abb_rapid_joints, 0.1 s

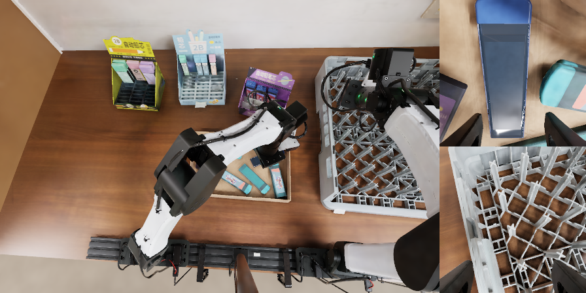R joints -3 91 72 -33 10 13, 420 -301 183, 59 -20 -78, -33 -94 -2, 60. L joints -48 130 102 -63 -1 17, 292 -62 33, -1 3 -100, -90 -44 0, 44. Camera 40 10 750, 37 9 -93, 5 -100 -7
T_ROB_R: MoveAbsJ [-3.2,91.4,71.5,-32.8,9.9,13.1], vmax, fine, tool0;
T_ROB_R: g_MoveTo 59.8;
T_ROB_L: MoveAbsJ [-48.2,129.8,101.5,-63.4,-0.5,16.8], vmax, fine, tool0;
T_ROB_L: g_MoveTo 43.8;

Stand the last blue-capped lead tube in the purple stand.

T_ROB_R: g_MoveTo 60.7;
T_ROB_L: MoveAbsJ [-47.4,127.1,97.9,-60.8,-0.2,18.1], vmax, fine, tool0;
T_ROB_L: g_MoveTo 42.9;
